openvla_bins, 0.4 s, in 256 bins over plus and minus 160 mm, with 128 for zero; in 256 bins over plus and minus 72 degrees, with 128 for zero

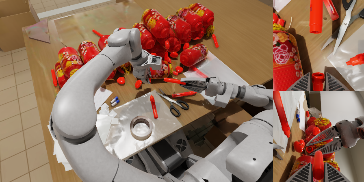R 231 -42 811, -96 -20 20, -3 -64 -76, 20. L 64 -59 862, 28 36 89, -20 93 -31, 23. Camera 749, 0 -58 -81

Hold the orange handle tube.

127 128 127 128 128 128 0 133 130 136 128 125 130 0
